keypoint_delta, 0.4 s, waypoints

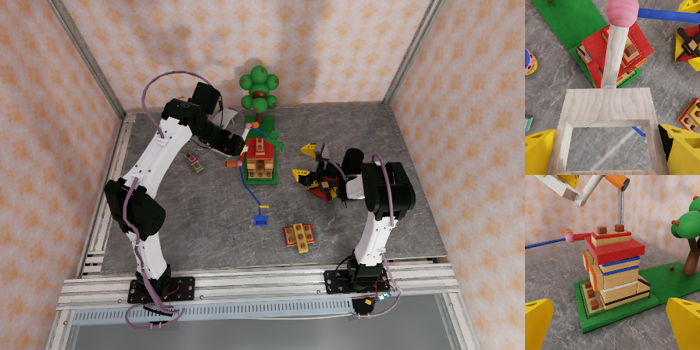R 132 830 562, -93 4 36, 36 1 93, 92. L -103 719 547, 40 88 27, 81 -21 -55, 78. Camera 956, 0 85 52, 100 0 0

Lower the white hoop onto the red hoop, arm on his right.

R500500500502500504498500496 L521506539509473493609457480
